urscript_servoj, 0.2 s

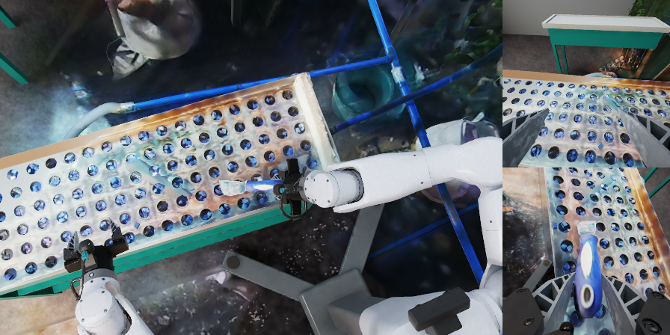R joints 10 -75 -18 -95 95 44 -15, 447 141 145, 38 41 -83, 91 -32 27, 30. L joints 74 5 -71 -73 -82 31 -23, 501 589 265, 82 -1 -57, -1 -100 0, 83. Camera 251 293 1465, 20 -8 -98, -39 -92 0
servoj([0.1702, -1.3105, -0.3191, -1.6640, 1.6663, 0.7682, -0.2546]) # right
rq_move(164) # right
servoj([1.2838, 0.0813, -1.2349, -1.2748, -1.4327, 0.5401, -0.4042]) # left
rq_move(0) # left

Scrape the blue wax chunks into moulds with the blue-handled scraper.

servoj([0.2363, -1.2886, -0.4071, -1.6691, 1.4593, 0.6709, -0.0531]) # right
rq_move(255) # right
